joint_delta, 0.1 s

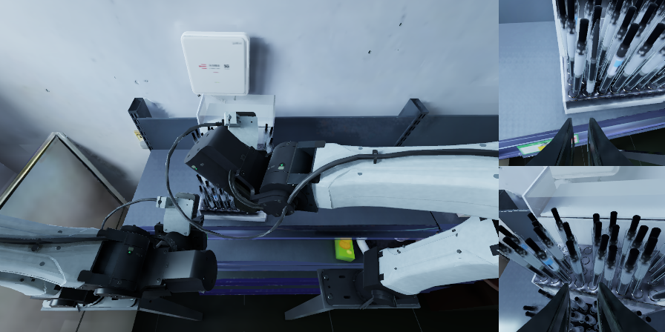R joints 71 82 61 -25 46 47, 232 -4 219, 83 22 -51, 17 -98 -14, 26. L joints -91 75 33 -30 -54 -74, 133 84 98, 80 -18 -57, -17 -98 7, 16. Camera -78 -39 576, 61 0 -79, -1 -100 0

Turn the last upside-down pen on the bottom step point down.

R480312294744407494512 L534603570504469514499
